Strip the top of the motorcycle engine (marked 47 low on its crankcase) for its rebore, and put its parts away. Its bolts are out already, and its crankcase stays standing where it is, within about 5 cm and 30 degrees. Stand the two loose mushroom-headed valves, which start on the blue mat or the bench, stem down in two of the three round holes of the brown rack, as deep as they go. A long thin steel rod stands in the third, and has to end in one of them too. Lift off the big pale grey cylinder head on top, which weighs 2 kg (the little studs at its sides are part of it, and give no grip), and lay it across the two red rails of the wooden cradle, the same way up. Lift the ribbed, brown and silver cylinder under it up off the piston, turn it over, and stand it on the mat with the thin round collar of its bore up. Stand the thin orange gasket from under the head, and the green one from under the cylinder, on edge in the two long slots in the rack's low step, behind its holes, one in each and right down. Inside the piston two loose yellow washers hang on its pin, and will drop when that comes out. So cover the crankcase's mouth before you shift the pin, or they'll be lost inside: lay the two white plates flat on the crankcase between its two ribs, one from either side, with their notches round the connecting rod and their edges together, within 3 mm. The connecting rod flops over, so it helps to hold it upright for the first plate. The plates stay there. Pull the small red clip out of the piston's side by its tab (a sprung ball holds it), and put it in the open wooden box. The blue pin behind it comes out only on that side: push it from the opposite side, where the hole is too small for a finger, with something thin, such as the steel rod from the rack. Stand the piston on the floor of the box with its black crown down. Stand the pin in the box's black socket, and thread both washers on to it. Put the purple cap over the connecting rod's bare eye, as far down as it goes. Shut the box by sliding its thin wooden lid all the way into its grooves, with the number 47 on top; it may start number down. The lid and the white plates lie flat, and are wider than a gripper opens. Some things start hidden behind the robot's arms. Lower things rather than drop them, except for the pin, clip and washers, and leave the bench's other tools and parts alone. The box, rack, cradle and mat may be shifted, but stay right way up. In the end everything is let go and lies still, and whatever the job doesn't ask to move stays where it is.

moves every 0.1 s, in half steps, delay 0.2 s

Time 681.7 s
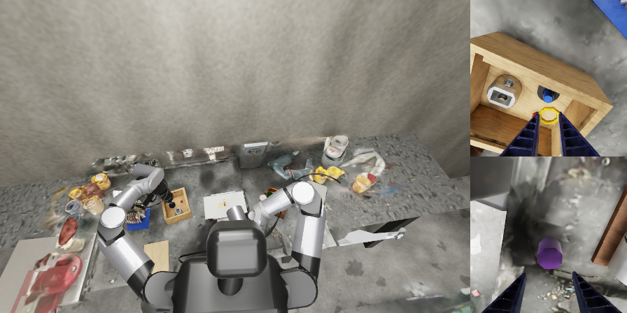C551 R505776331500600500455500589053e557676342 L405774386501600502425500566023e391688321

L502514500
L498514498
L498514498
L500514498
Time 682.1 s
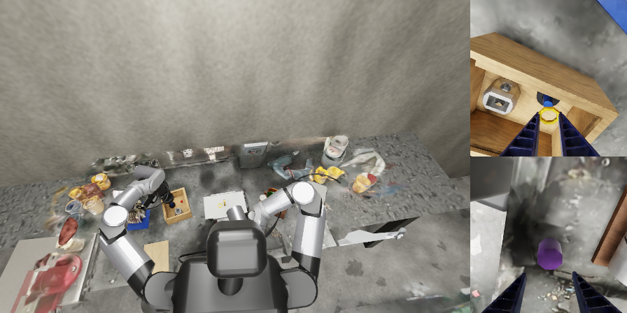C551 R505776330500600500455500589053e557677342 L405776386501600502425500567023e391688321

L500514498
L498510498
L498506498
L498504500
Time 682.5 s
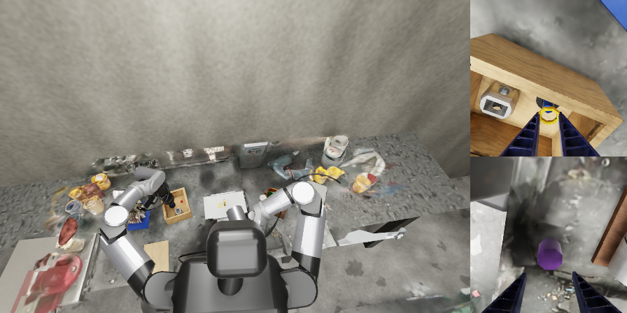C551 R505776330500600500455500589053e557677342 L405778386501600502425500566023e391689322

L498504500
L500504498
hold
hold
hold
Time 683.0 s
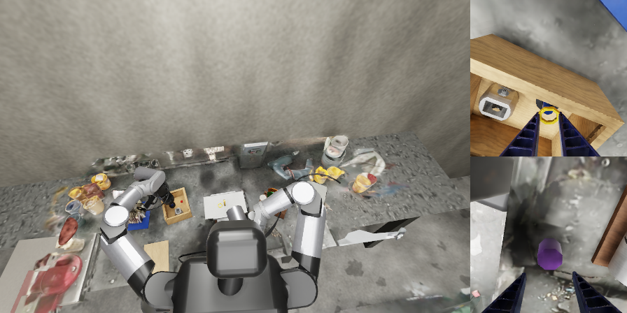C551 R505776330500600500455500589053e557677342 L405779386501600502425500566023e391689322

hold
L500504500500500502500
L502508500
L506510500
L504508500498500502500
L502508500
L500508502
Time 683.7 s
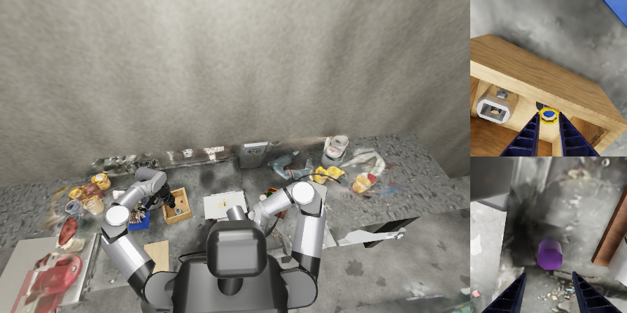C551 R505776330500600500455500589053e557677342 L406780386500600502425499566023e392690322

L498508500
L498510500
L500510500
L500510500
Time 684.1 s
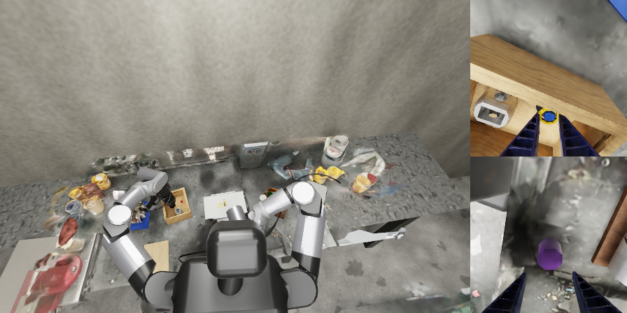C551 R505776330500600500455500589053e557677342 L406782386500600501425499566023e392691323

L500506500
L498502500
hold
hold
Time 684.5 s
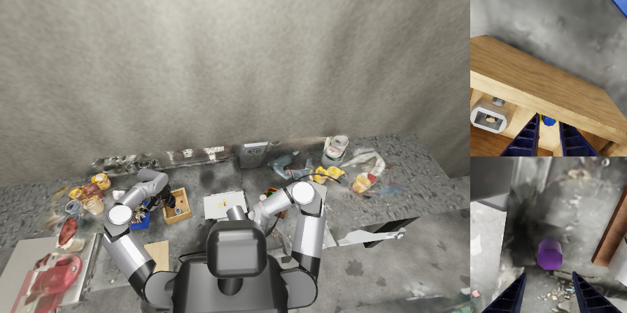C551 R505776330500600500455500589053e557677342 L406784386500600501425499566023e393691323

R498510500 L500500502500500500514
R494522500502502500500 L500500502500500500508
R496538500 L500480500
R498542500 L500462498
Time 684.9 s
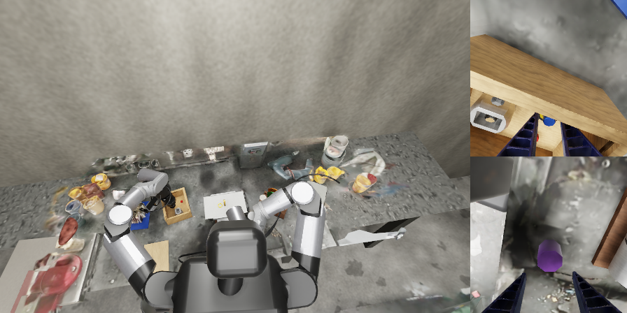C551 R504777330500600500455500590053e557678343 L406784386500600501425499566029e393691323

R502540498500502500500 L502456502
R502524500 L506474504
R502508498500500498460 L504478502
R500500502500500500460 L502476500
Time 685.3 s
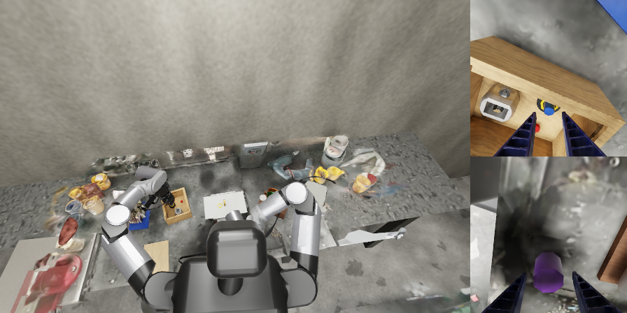C551 R504785330499600501457499590053e554682344 L405778386499600500425499567031e392689322

R500500502500500500460 L504476504
R500500502500500500469 L504480502
R500500500500500500469 L504482502
R502500502500500500469 L502484502
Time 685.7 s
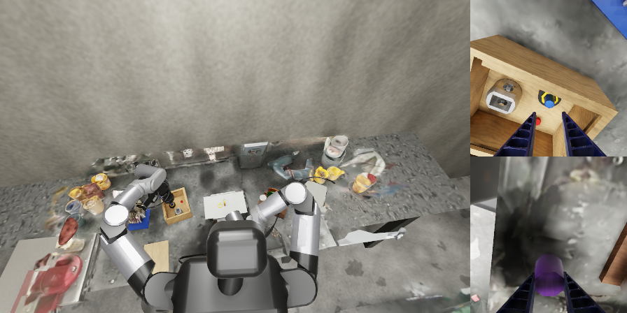C551 R504785330500600501457499590031e554682344 L405775386499600500425499567031e392687322

L504486502
L502486502e504482498
L504484502e504482498
L498490502
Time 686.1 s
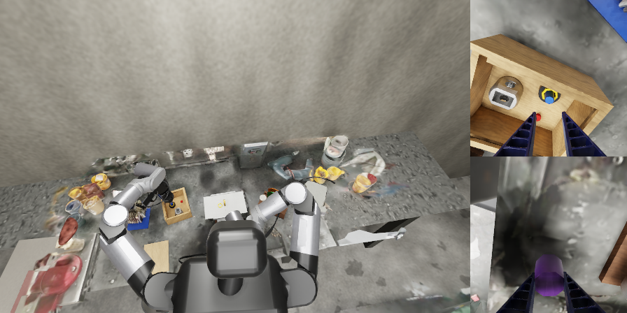C551 R504785330500600501457499590031e554682344 L405773386499600500425499566031e392687322

L500494502
hold
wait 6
R500460498
R500420498
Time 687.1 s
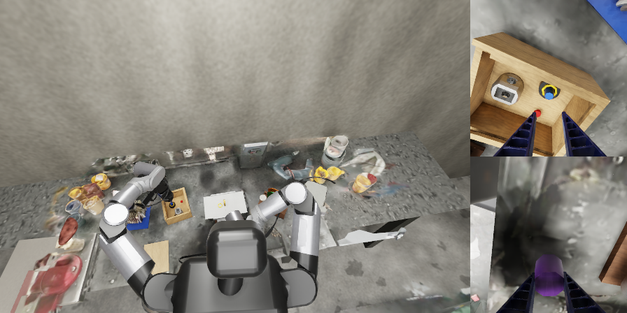C551 R504785330500600501457499590031e554681344 L406771386499600500425499566031e393684322

R492440505
R494482504
hold
hold
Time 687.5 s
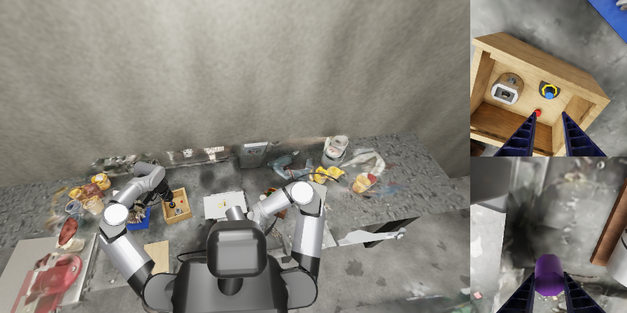C551 R504776330500600501457499590031e556676342 L406771386499600501425499566031e393684322

L534498505500504498500e509498509
L619490514500512498500e540496531
L716482511500522498500e580492555
L774472490500532498500e609486563
L766472459500532500500e620484554
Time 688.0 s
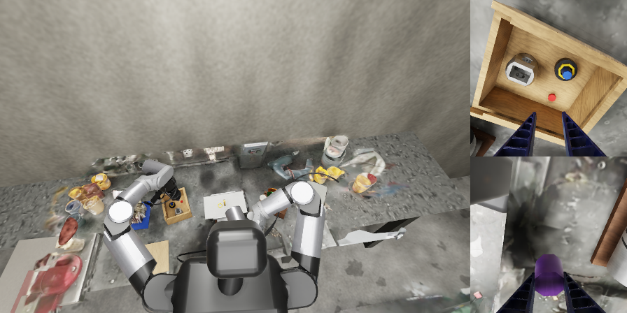C551 R504776330500600501457499590031e556676342 L415770387500600500427500568031e396684324

L717478441500528502500e605484537
L630488450502518504500e571488518
L548494478502508502500e528494506
L506500498
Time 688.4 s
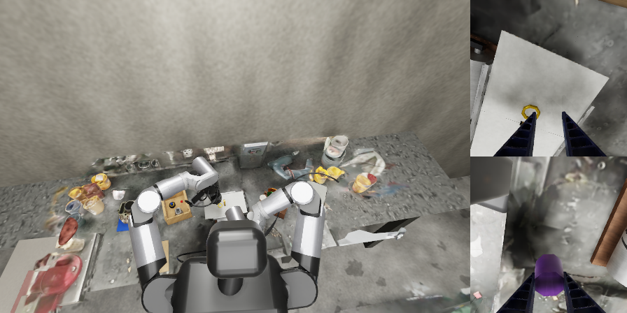C551 R504776330500600501457499590031e556676342 L471765380500600500443500582031e420681336

hold
hold
hold
hold
